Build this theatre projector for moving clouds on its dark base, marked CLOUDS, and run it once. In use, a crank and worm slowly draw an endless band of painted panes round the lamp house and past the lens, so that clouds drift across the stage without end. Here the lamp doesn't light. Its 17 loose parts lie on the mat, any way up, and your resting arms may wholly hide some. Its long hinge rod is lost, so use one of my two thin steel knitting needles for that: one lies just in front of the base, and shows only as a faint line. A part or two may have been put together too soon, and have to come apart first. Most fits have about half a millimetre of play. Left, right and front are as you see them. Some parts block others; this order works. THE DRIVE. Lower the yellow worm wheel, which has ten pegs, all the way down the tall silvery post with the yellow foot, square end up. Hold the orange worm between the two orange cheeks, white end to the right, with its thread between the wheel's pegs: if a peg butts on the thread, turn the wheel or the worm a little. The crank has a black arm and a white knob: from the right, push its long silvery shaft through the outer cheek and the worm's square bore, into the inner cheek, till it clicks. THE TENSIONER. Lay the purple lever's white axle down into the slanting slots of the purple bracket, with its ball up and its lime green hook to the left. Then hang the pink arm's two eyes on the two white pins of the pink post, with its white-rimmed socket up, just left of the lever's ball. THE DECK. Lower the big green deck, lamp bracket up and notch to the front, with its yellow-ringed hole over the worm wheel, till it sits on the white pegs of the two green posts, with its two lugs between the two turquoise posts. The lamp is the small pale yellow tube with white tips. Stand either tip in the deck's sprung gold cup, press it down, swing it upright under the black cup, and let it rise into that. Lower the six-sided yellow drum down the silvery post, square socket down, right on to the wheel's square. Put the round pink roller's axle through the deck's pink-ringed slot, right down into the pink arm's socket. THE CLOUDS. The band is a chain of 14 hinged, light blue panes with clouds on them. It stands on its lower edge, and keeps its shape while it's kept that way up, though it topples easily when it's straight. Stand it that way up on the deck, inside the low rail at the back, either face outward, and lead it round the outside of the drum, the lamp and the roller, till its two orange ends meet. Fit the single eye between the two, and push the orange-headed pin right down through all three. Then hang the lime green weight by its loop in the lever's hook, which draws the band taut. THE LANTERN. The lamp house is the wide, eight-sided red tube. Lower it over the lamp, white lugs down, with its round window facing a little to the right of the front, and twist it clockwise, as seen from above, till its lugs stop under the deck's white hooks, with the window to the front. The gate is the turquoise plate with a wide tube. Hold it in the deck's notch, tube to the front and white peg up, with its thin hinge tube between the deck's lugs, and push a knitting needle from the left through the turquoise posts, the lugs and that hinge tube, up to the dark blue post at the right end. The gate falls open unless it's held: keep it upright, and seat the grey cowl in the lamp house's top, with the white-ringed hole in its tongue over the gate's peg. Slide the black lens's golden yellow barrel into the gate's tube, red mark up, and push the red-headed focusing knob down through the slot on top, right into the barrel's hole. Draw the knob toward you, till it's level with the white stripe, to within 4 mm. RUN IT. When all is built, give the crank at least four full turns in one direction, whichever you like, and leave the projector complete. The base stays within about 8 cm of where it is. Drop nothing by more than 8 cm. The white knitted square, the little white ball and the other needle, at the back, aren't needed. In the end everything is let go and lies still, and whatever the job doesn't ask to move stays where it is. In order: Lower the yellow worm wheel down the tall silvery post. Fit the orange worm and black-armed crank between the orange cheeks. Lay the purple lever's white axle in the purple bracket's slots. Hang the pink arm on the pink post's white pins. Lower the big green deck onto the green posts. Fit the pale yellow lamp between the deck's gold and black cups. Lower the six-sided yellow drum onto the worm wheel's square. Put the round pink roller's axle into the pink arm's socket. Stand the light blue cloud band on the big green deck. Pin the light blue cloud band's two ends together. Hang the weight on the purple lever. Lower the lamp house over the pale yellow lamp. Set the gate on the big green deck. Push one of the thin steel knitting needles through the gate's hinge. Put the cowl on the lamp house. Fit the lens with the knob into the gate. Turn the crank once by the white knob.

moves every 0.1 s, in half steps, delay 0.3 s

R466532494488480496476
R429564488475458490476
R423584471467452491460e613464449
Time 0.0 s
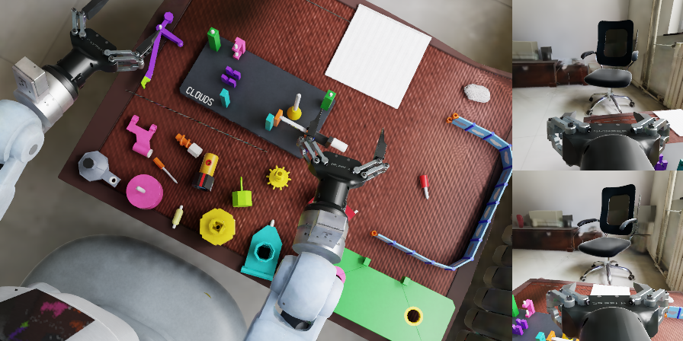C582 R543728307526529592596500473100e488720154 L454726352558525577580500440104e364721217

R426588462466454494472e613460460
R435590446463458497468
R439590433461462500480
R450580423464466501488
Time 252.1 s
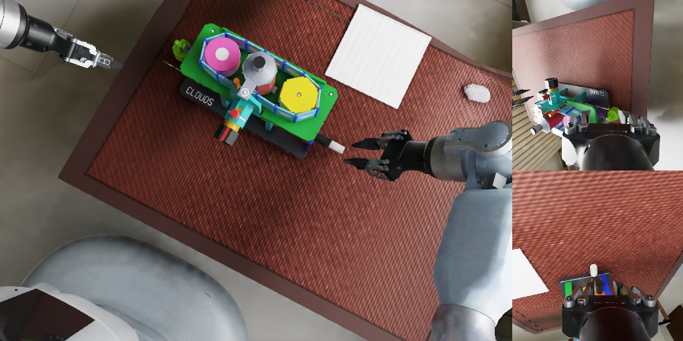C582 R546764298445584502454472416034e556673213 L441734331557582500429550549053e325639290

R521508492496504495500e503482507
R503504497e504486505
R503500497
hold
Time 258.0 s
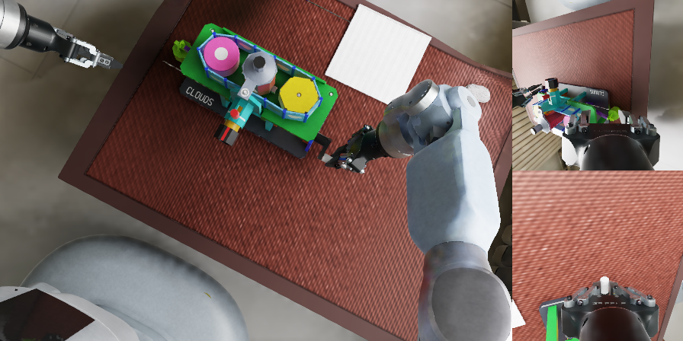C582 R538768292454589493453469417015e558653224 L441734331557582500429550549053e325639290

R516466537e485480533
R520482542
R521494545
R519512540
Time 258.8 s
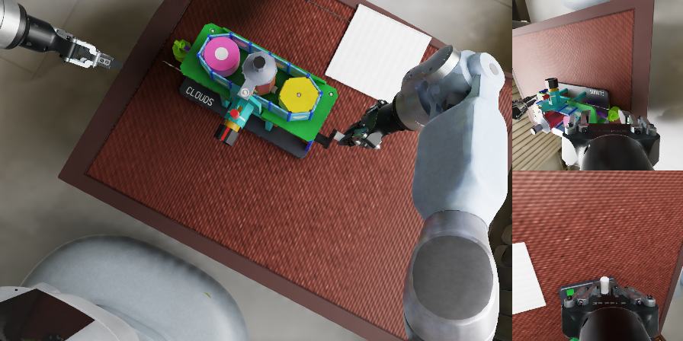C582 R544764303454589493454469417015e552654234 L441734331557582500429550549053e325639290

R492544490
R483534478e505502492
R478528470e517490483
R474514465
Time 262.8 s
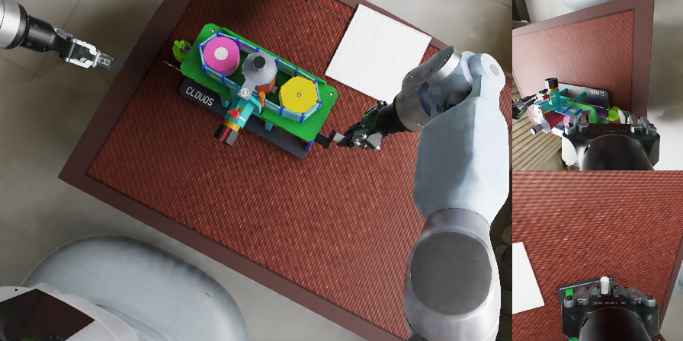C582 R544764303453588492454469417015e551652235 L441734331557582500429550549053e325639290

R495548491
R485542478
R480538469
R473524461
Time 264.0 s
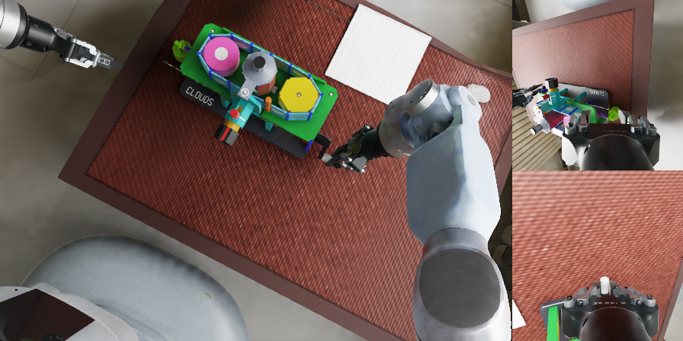C582 R538768292454588493453469417015e557647228 L441734331557582500429550549053e325639290

R514466531
R517482539
R520490542
R519506540
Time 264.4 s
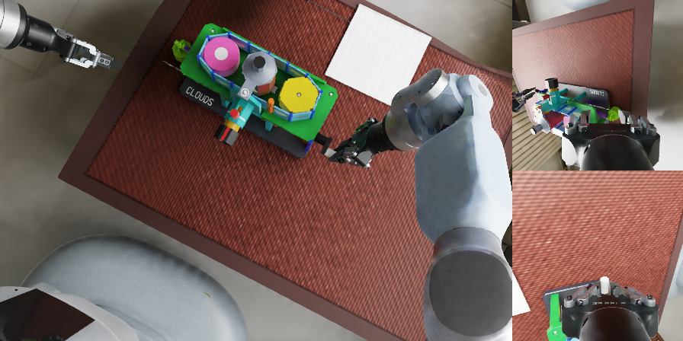C582 R539762295454588493454469417015e556644229 L441734331557582500429550549053e325639290

R520516542
R516530530
R511540524
R504546509
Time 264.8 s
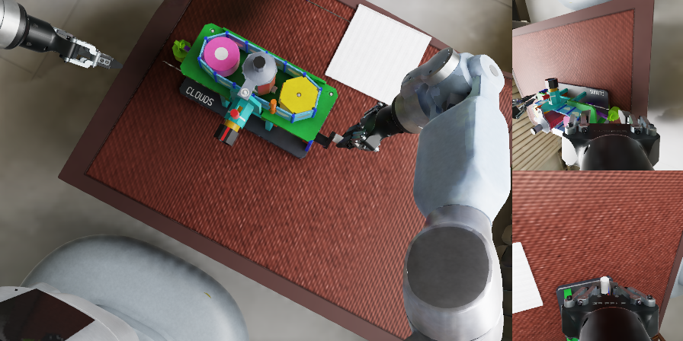C582 R543763302453588492454469417015e551649236 L441734331557582500429550549053e325639290

R497548497
R487544483
R481540473e504504494
R476528464e516486485
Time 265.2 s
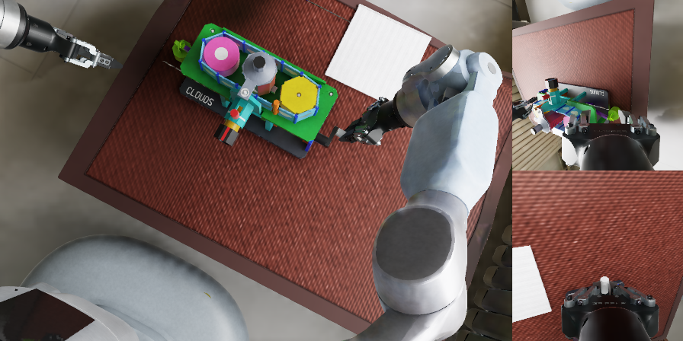C582 R544770304454588493454470417015e548655239 L441734331557582500429550549053e325639290

R472516459
R469500456
R468488454
R475472469
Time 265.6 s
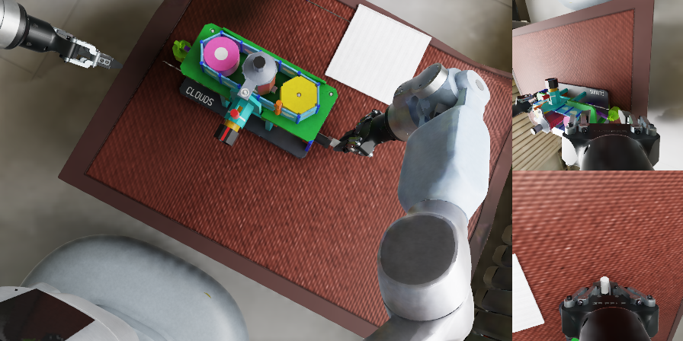C582 R541775298454589495452471417015e551652235 L441734331557582500429550549053e325639290

R481462479
R490456495
R496452506
R505456519
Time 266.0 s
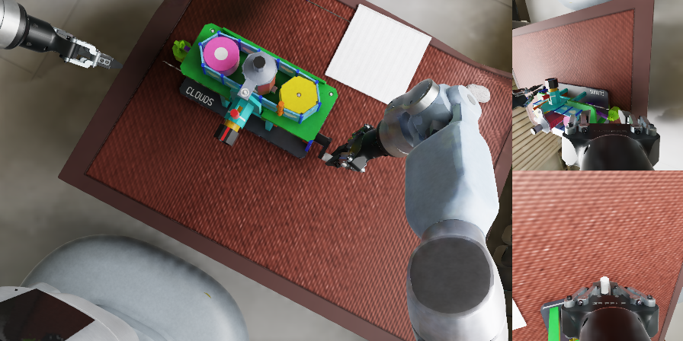C582 R538769292454588493453469417015e556646230 L441734331557582500429550549053e325639290

R511462528
R516476537
R520484542
R520500542
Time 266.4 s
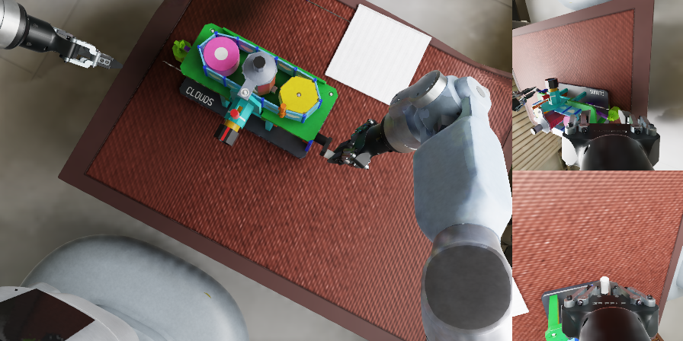C582 R539762294454588493454469417015e556642230 L441734331557582500429550549053e325639290

R520512542
R517526534
R514536527
R506544515
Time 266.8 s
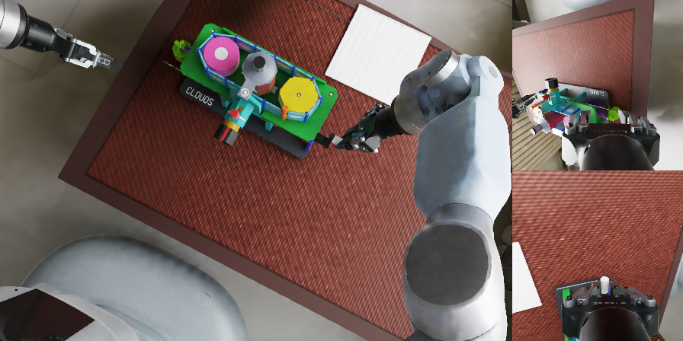C582 R543762301453588492454468417014e552646236 L441734331557582500429550549053e325639290

R500546504e475538518
R497530499
R493526492
R489524487
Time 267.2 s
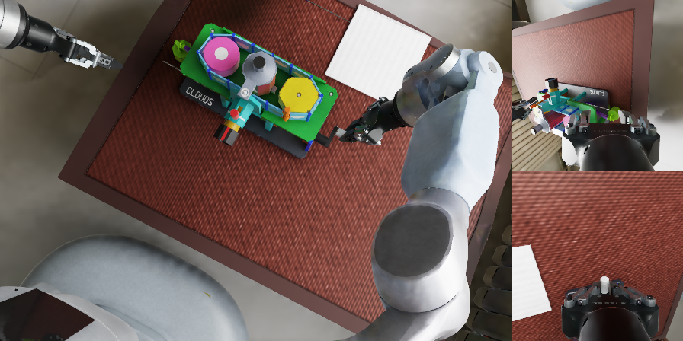C582 R544769304453588493454469417015e547653240 L441734331557582500429550549053e325639290

R487526483
R489520487
R488514485
R487514482
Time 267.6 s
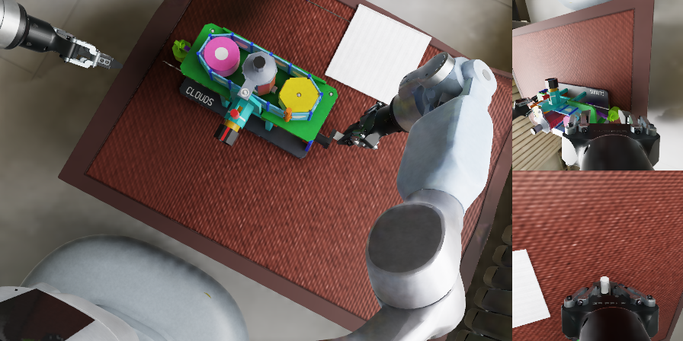C582 R544772303454588494453470417014e547655240 L441734331557582500429550549053e325639290

R484512480
R484510480
R483508478
R485506482
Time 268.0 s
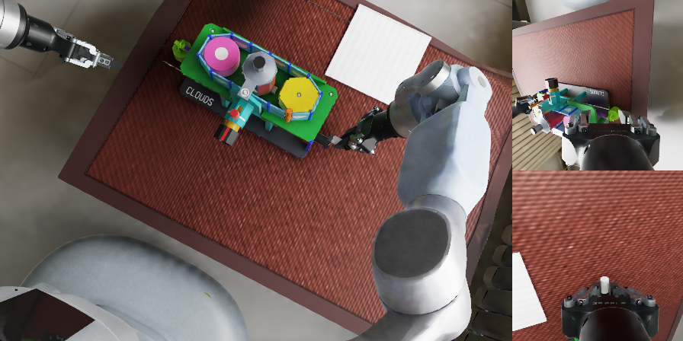C582 R543774301454589495453471417014e549654238 L441734331557582500429550549053e325639290

R489504487e496496506
R492502495e495498508
R494502496
R494502496
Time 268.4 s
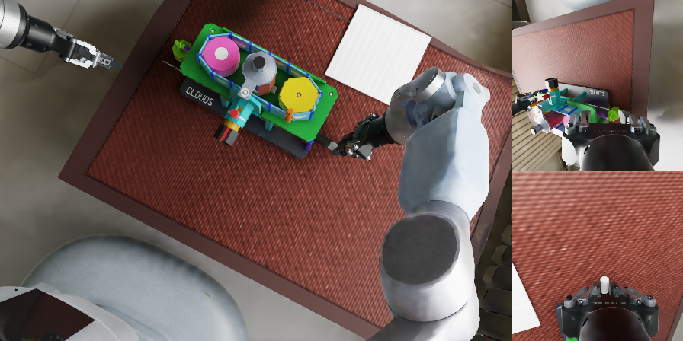C582 R541775299454589494453470417014e550653237 L441734331557582500429550549053e325639290

R494502496
R494502496
R492502496
R492502496
R494502496
R494502496
R494502496
R492502496
R492502496
R494502496498498501519
R494502496498498501519
R497502497498498501515
R514506491
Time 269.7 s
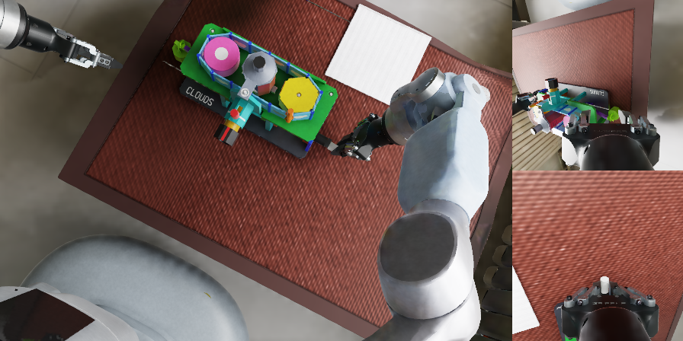C582 R541775299453588494453470417016e549652238 L441734331557582500429550549053e325639290

R514506492
R509504495
R505502496
R515476501
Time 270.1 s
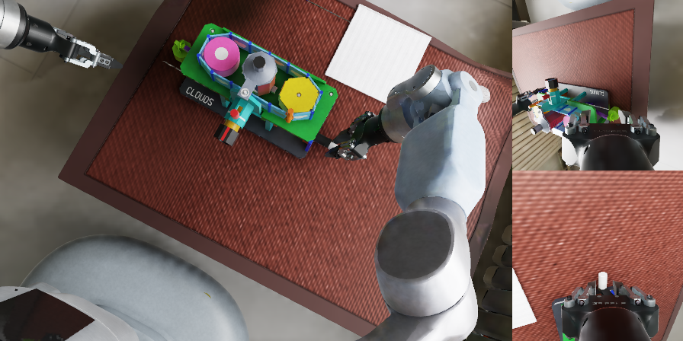C582 R539775299453588493454469417031e549652238 L441734331557582500429550549053e325639290

R527450503
R536436510
R535436508
R530444506
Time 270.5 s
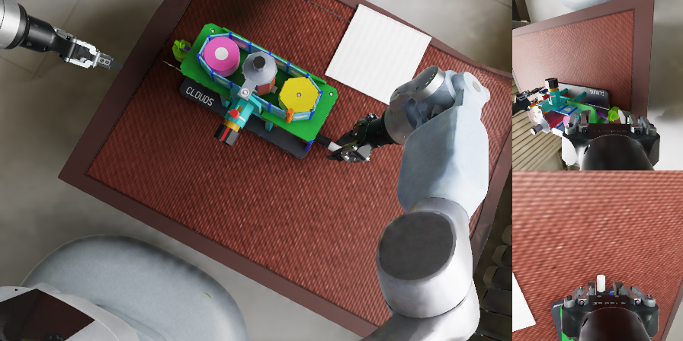C582 R543769299453588493454469417031e550650237 L441734331557582500429550549053e325639290

R529446508
R517468506
R510488505
hold
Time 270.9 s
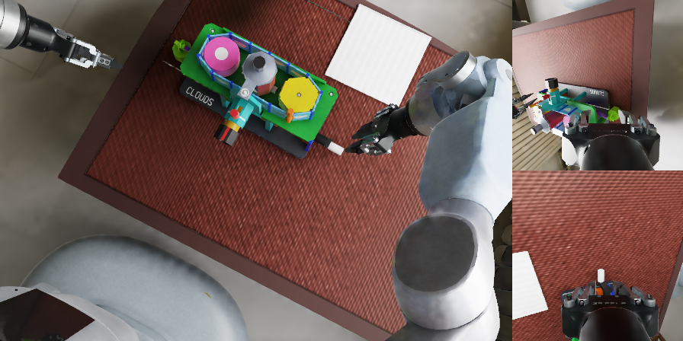C582 R548759299453588493454468417031e552645236 L441734331557582500429550549053e325639290

hold
hold
hold
hold
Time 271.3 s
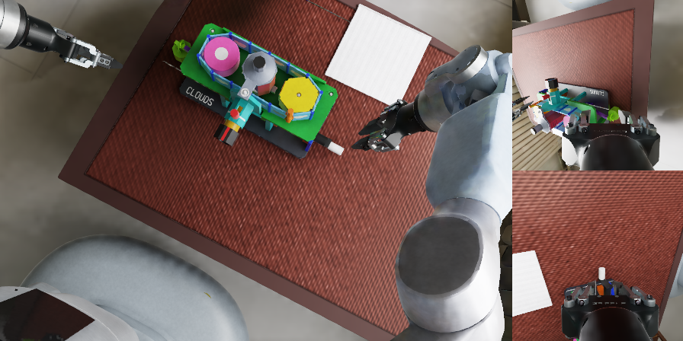C582 R550757300453588493454469417031e552644236 L441734331557582500429550549053e325639290

hold
hold
hold
hold
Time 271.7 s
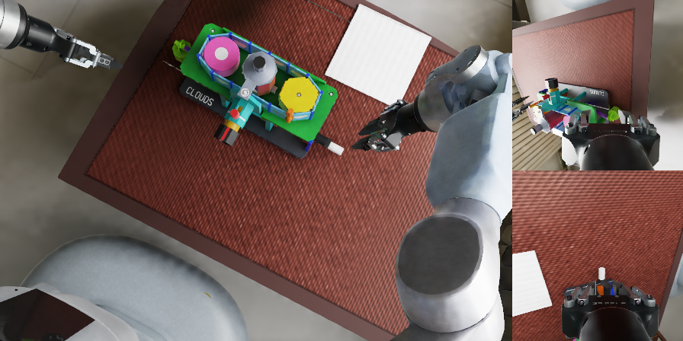C582 R550757300453588493454469417031e552644236 L441734331557582500429550549053e325639290

hold
hold
hold
hold
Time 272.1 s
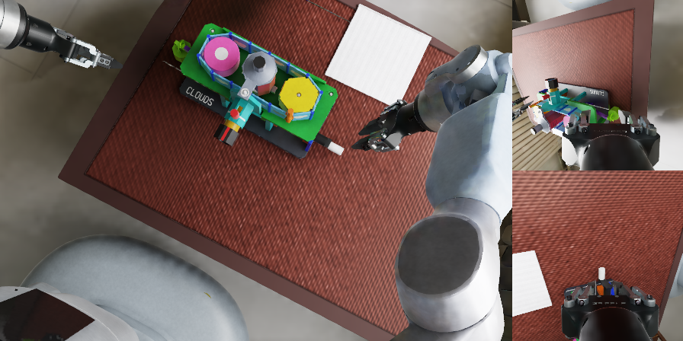C582 R550757300453588493454469417031e552644236 L441734331557582500429550549053e325639290

hold
